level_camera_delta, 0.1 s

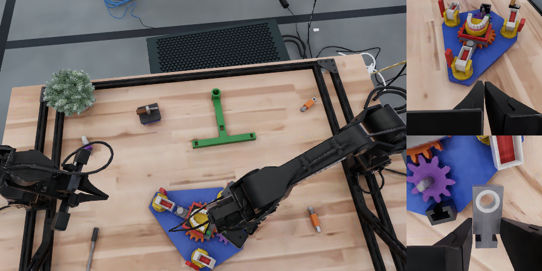R 110 804 134, 6 100 -5, 63 0 78, 24. L -249 718 168, 79 60 -12, -15 -1 -99, 0. Camera 884, -1 91 41, 100 2 0

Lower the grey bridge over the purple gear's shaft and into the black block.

R467499471505480505489 L500500500500500500500
